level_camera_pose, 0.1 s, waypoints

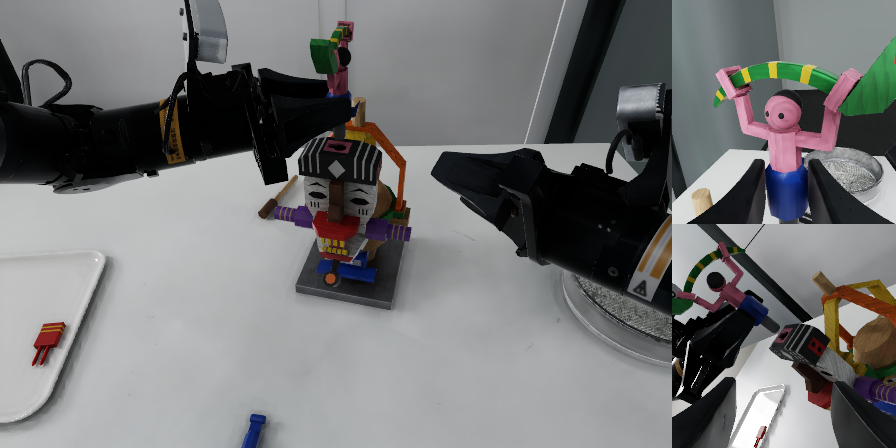R 102 213 303, -67 10 74, 55 74 40, 50. L -6 186 393, 96 -4 29, 29 10 -95, 23. Camera 470, -1 65 76, 100 1 0
R526553326433510574555574540050 L498546348596496529529510405023

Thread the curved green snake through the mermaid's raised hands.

R526554326433510574555573540050 L498549348596497528529511405000
